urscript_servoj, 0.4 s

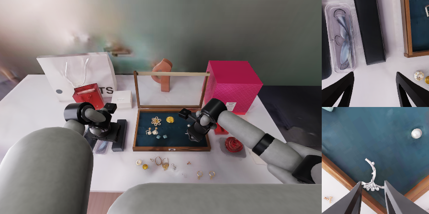R joints -14 26 -39 -105 3 76 -24, 474 -82 61, 16 18 -97, 73 -69 0, 30. L joints 12 34 10 -129 52 89 19, 431 270 123, 31 -4 -95, -14 -99 0, 56. Torso joints 700. Base. Camera 63 62 677, 70 1 -72, 1 -100 0
servoj([-0.2521, 0.4463, -0.6739, -1.8315, 0.0479, 1.3338, -0.4263]) # right
rq_move(170) # right
servoj([0.2115, 0.5871, 0.1745, -2.2552, 0.9071, 1.5557, 0.3364]) # left
rq_move(97) # left
set_torso([0.700])
set_base([0.000, 0.000, 0.0000])

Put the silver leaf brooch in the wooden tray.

servoj([-0.2917, 0.3773, -0.6704, -1.6681, 0.0261, 1.2813, -0.4539]) # right
rq_move(185) # right
rq_move(98) # left
set_base([0.000, 0.000, 0.0001])
